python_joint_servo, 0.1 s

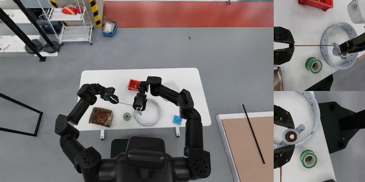R joints -84 -14 105 -61 -14 -32 79, 394 1 108, -39 11 -91, 25 97 0, 42. L joints -54 46 -59 -77 10 3 -79, 469 180 103, -16 -55 -82, -96 26 1, 8. Camera 69 41 1227, 41 -2 -91, -2 -100 2
right.servo_j([-1.462, -0.249, 1.825, -1.070, -0.238, -0.558, 1.377])
right.gripper.move(0.042)
left.servo_j([-0.945, 0.810, -1.036, -1.340, 0.166, 0.051, -1.373])
left.gripper.move(0.008)

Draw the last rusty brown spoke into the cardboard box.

right.gripper.move(0.000)
left.servo_j([-0.950, 0.807, -1.033, -1.338, 0.170, 0.048, -1.376])
left.gripper.move(0.000)
